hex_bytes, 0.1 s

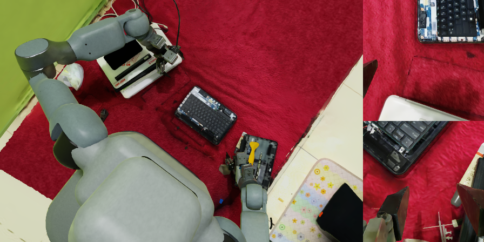R 239 1292 -105, -12 86 49, 99 6 13, 50. L -22 1187 276, 49 79 -36, -59 0 -81, 100. Camera 1384, 0 100 4, 100 0 0

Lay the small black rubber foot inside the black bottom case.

89A6E986788081871E82F800800800800800800000
